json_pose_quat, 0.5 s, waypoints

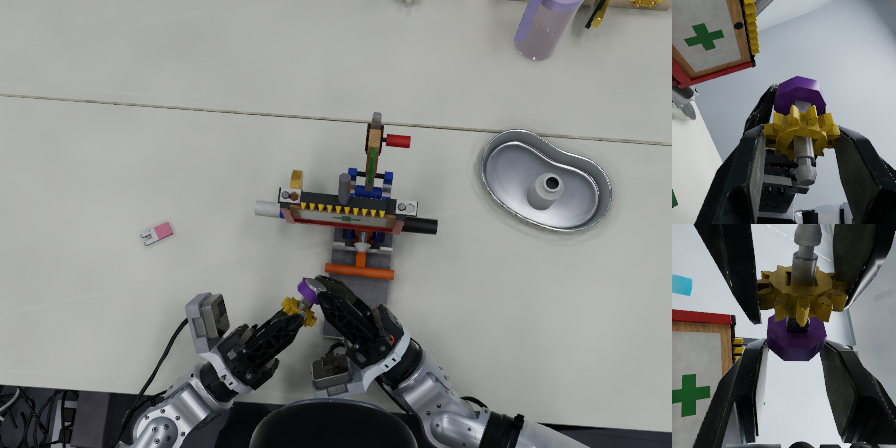R 223 22 169, 52 70 48, -60 -10 80, 31. L 200 46 155, 57 -71 42, -48 13 87, 40. Camera 68 2 925, 29 1 -96, 5 -100 0
{"right": {"position": [0.223, 0.022, 0.169], "rotation": [0.439, 0.052, 0.507, 0.740], "gripper": 0.031}, "left": {"position": [0.200, 0.046, 0.155], "rotation": [0.745, 0.529, 0.101, 0.393], "gripper": 0.040}}

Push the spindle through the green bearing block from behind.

{"right": {"position": [0.223, 0.022, 0.170], "rotation": [0.443, 0.051, 0.505, 0.740], "gripper": 0.000}, "left": {"position": [0.204, 0.043, 0.158], "rotation": [0.741, 0.532, 0.105, 0.395], "gripper": 0.000}}
